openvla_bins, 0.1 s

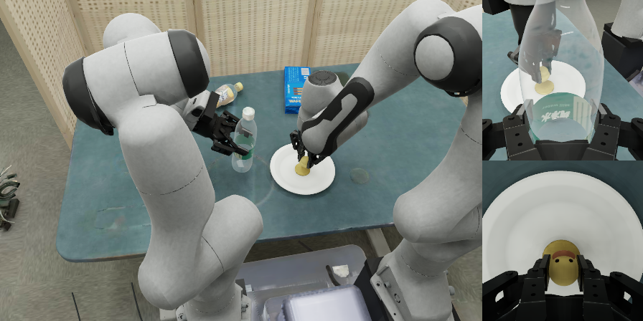R 200 -1 1244, 0 62 79, 70 56 -44, 27. L 12 -51 1158, 87 42 28, -18 78 -60, 57. Camera 1033, 0 -61 -79

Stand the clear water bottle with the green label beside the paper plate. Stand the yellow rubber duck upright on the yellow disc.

128 128 128 128 128 128 1 132 131 127 127 131 126 51
